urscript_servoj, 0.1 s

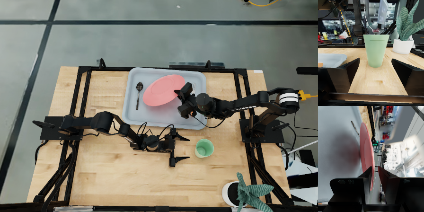R joints -10 91 35 37 29 -80, 158 -66 150, 63 72 -29, 19 23 96, 14. L joints -11 143 67 74 -10 0, -97 -121 52, -5 -100 -4, -100 5 0, 77. Camera -305 26 1031, 40 -1 -91, 1 -100 1
servoj([-0.1726, 1.5889, 0.6052, 0.6395, 0.5097, -1.3944]) # right
rq_move(210) # right
servoj([-0.1900, 2.4903, 1.1772, 1.2895, -0.1671, -0.0075]) # left
rq_move(8) # left

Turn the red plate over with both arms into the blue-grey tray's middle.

servoj([-0.1727, 1.5635, 0.6231, 0.4109, 0.4606, -1.3182]) # right
rq_move(143) # right
rq_move(0) # left
